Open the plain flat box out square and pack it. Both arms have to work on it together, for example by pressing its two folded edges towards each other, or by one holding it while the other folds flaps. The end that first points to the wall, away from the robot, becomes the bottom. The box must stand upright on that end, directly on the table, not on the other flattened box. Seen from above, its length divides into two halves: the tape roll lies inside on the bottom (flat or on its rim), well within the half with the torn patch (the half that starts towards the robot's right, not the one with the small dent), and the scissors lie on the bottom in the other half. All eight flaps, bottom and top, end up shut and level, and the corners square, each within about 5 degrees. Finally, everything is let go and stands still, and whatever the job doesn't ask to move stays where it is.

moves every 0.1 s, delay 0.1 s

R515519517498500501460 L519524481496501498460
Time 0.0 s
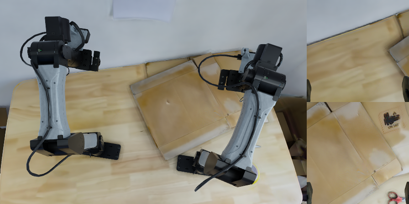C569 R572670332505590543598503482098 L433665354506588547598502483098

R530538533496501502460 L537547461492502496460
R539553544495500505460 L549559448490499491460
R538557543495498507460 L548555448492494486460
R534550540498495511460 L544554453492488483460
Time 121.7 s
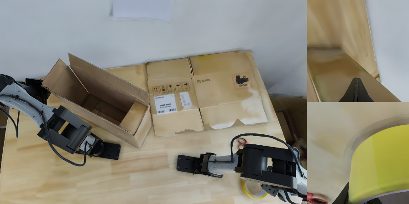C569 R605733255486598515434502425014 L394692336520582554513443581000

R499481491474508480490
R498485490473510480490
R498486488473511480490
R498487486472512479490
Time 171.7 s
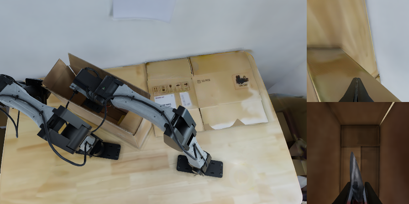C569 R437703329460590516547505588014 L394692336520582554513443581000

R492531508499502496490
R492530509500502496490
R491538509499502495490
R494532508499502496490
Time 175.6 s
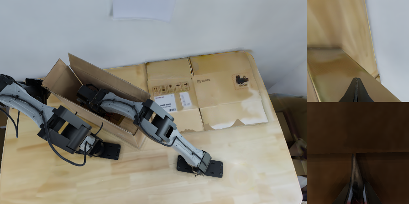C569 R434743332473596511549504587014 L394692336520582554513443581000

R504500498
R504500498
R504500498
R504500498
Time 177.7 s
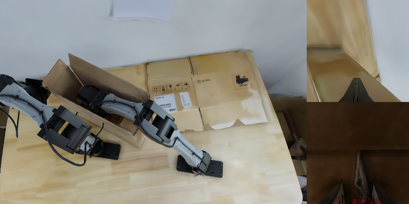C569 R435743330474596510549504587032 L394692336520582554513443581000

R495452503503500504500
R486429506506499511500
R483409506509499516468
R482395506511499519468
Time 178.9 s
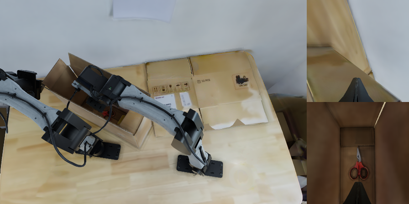C569 R443684327450583524549504587000 L395674339516579560523438575000

R504410504515501526500 L516466512501517517500
R505416513515503526500 L521472510500518518500
R505430532515506525500 L514484506499512513500
R505443544514508523500 L505492502499506509500
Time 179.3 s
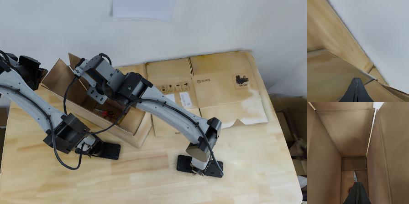C569 R444660334432562539552503585000 L401664343514580558545442568000

R506468553511508518500 L500497498499502505500
R506487556509507513500 L500497498499502504500
R502495535505503508500 L500497499500502503500
R495498514503499504500 L500496499500502503500
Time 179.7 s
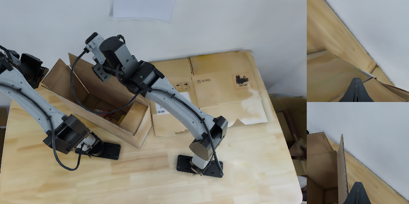C569 R449654353430547554563504578000 L401664343513581557547444568000

R489498499502496503500 L500497500
R488494497502496503500 L501499500
R489493497502496503500
R489492497503497503500
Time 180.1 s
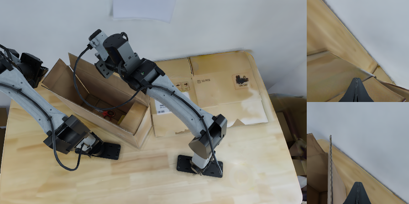C569 R448655354429547553562505578000 L401663343512581557549445568000

R490492497503497502500
R494494498
R496495498
R497493498
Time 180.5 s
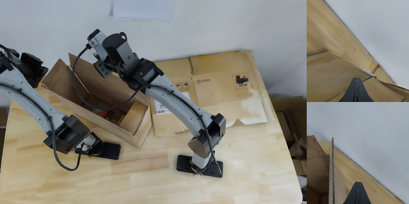C569 R447655354428546552561505579000 L401663343512581557549445568000

R499491498
R499491499
R500494500
R500497500
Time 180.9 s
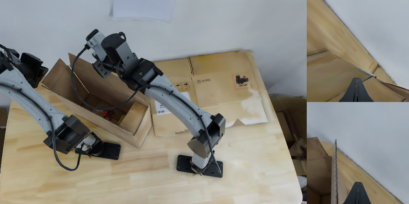C569 R446654353427545552560504580000 L401663343512581557549445568000

hold
hold
L509500495500508508500
L518500490500516516500
L524500486500522524500
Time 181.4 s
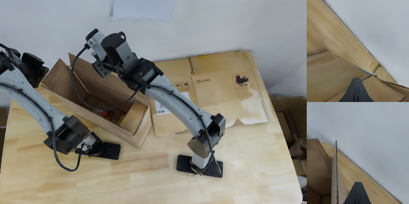C569 R446653353427545552560504580000 L404663342512582556556448564000

L523500485501524527500
L517504487499523531500
L512507489496522533500
L508512490493520536500
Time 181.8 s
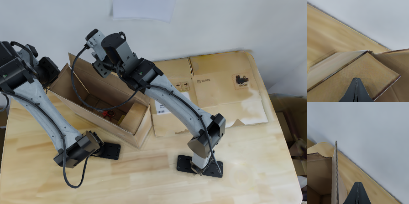C569 R446653353427545552560504580000 L413662338502583556584468544000

L504515491492517538500
L500518491489514539500
L495518491487512540500
L490517493485511538500
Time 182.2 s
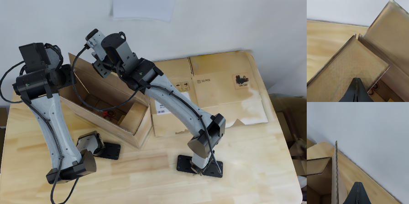C569 R446653353427545552560504580000 L420667336485584552598505521000

L486515495484511537500
L484509497489506527500
L484506497493501517500
L487503498495498510500
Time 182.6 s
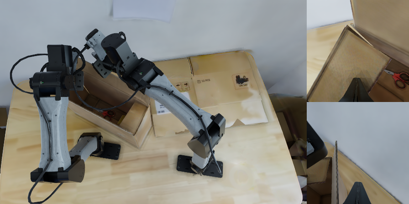C569 R446653353427545552560504580000 L418669335468583546594533507000

L492503499497498506500
L494503500497498504500
L495503500498498503500
L496503500498499502500
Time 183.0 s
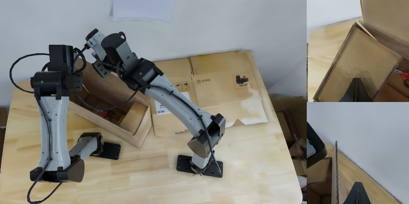C569 R446653353427545552560504580000 L417669335463582544593537508000

L498503499
L499502500
hold
hold
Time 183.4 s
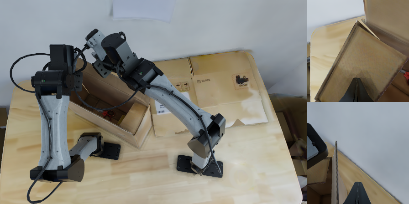C569 R446653353427545552560504580000 L416670335462582543592538508000

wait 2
L500502500
L500505500
L500504500
hold
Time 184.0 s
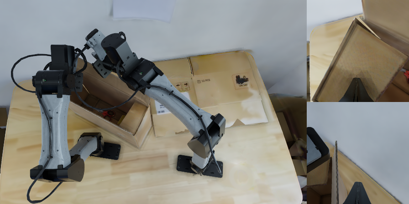C569 R446653353427545552560504580000 L416672335462583541592539507000

L500497501
L501497501
R501500500504494506500 L501484500505498498500
R501500500508488512500 L501471499508497497500
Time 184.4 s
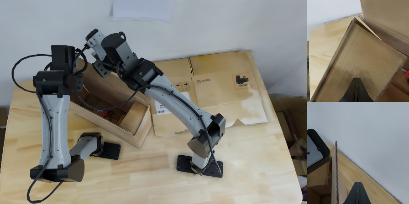C569 R445651354425539553559504581000 L416671335462583542592539507000

R504510495505487509500 L501456498521491493500
R507515494501489503500 L500449497532485488500
R505511493499492500500 L499451493537479483500
R505507494500495500500 L498453491537474479500
